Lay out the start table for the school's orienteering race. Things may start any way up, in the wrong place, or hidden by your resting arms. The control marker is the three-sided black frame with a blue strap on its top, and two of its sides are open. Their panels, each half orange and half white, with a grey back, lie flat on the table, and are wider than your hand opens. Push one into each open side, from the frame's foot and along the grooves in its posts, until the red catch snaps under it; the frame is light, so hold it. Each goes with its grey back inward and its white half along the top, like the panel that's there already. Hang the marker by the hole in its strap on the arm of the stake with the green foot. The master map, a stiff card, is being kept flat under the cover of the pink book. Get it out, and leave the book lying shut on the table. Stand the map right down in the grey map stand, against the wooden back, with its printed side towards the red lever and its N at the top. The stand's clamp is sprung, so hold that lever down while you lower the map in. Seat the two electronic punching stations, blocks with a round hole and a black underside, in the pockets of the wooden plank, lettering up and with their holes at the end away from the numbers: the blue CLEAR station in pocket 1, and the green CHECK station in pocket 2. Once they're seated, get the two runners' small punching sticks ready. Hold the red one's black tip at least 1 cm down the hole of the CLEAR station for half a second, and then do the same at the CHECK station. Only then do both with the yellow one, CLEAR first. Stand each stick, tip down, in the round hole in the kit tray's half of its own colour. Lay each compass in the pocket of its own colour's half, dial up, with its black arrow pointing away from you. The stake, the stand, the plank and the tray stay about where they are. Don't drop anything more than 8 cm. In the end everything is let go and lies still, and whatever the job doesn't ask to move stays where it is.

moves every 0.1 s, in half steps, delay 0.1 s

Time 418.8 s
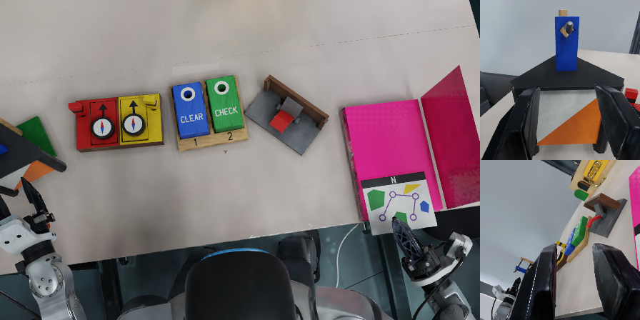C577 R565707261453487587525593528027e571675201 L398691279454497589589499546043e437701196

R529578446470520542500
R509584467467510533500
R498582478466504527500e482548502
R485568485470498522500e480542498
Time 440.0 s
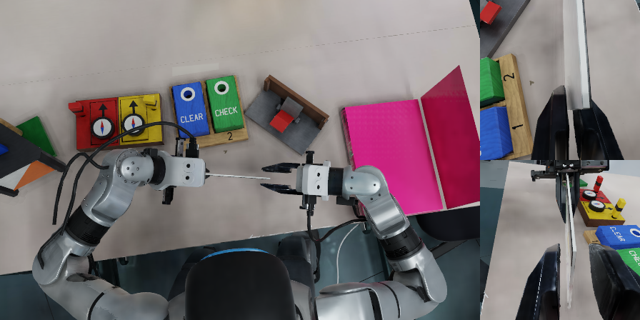C577 R503701282404525512508483598022e568696236 L482712286570571508492519402003e425686244

R472504500
R476504500
R482502496
R484500499
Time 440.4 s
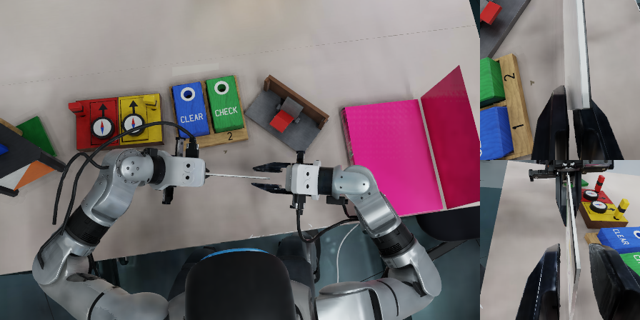C577 R499702282404525512508483598022e567698238 L482712286570571508492519402003e425686244

R482500498
R480500498
R484500499
R490498497
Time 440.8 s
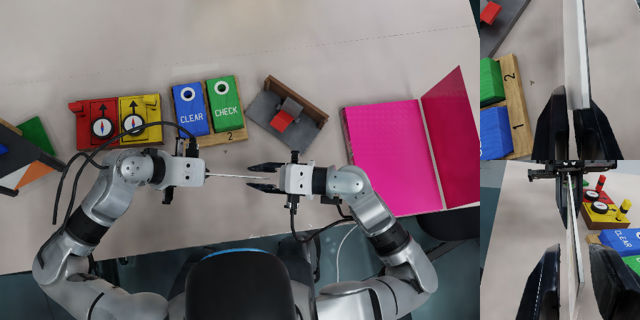C577 R497703282404525512508483598022e566698239 L482712286570571508492519402003e425686244

R494496497
R494496497
R494496497
R496496498
R496496498
R496494498
R496494498
R496494498
R496496498
R496496498
R496496498
R496496498
R496496498
R496496496
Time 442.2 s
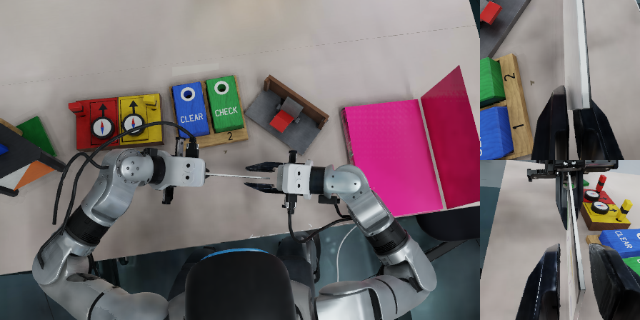C577 R496703282404525512508483598022e566698239 L482712286570571508492519402003e425686244

R496496496
R498498498
hold
hold
R498500500502500500478
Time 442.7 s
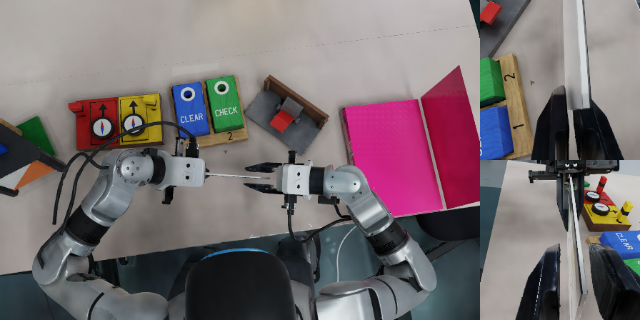C577 R496702282404525512507483598016e566698239 L482712286570571508492519402003e425686244

R498500500502500500478
R498498498502500500490
hold
hold
